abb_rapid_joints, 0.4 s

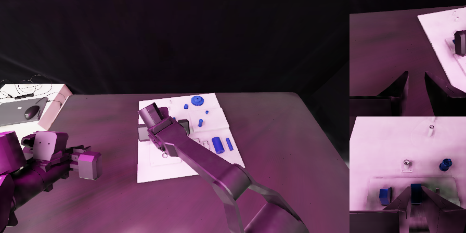R joints 37 138 109 -22 20 23, 520 60 32, 67 8 -74, 11 -99 0, 10. L joints 10 73 51 -19 14 12, 369 273 161, 76 -11 -64, -15 -99 0, 20. Camera 185 7 548, 60 1 -80, -1 -100 -3
T_ROB_R: MoveAbsJ [36.6,138.0,109.0,-22.4,19.8,23.0], vmax, fine, tool0;
T_ROB_R: g_MoveTo 9.8;
T_ROB_L: MoveAbsJ [9.9,72.8,50.6,-19.3,13.9,12.4], vmax, fine, tool0;
T_ROB_L: g_MoveTo 19.8;

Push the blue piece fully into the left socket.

T_ROB_R: MoveAbsJ [36.6,137.9,109.3,-22.9,19.9,22.9], vmax, fine, tool0;
T_ROB_R: g_MoveTo 24.5;
T_ROB_L: g_MoveTo 21.1;
